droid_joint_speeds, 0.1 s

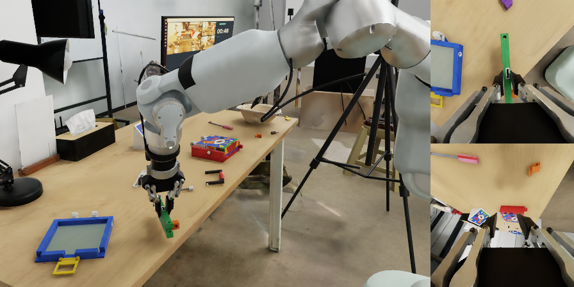R joints 49 32 -96 78 -120 6 49, 609 -247 139, 33 59 -74, -94 28 -20, 46. L joints -58 -34 122 -64 -64 25 54, 543 493 44, 17 -18 -97, -71 -71 1, 14. Camera 121 1120 484, 40 -86 -33, -91 -42 0

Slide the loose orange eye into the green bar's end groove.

[-0.01, 0.02, 0.00, -0.02, 0.01, -0.02, 0.01, 0.52, -0.30, 0.00, 0.07, -0.21, 0.18, 0.11, 0.12, 1.00]
